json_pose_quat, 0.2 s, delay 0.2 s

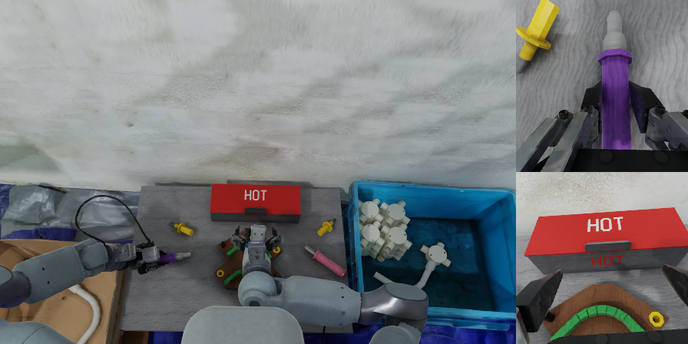R 496 -27 310, 82 0 -58, 0 -100 -1, 100. L 434 263 177, 26 -54 -80, -96 -21 -17, 26. Camera -16 -6 1555, 49 -2 -87, 0 -100 2
{"right": {"position": [0.496, -0.027, 0.310], "rotation": [0.003, -0.888, 0.004, -0.459], "gripper": 0.100}, "left": {"position": [0.434, 0.263, 0.177], "rotation": [0.128, 0.721, -0.616, 0.291], "gripper": 0.026}}

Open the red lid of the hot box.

{"right": {"position": [0.508, -0.029, 0.301], "rotation": [0.001, -0.889, 0.005, -0.458]}, "left": {"rotation": [0.128, 0.720, -0.616, 0.291], "gripper": 0.000}}
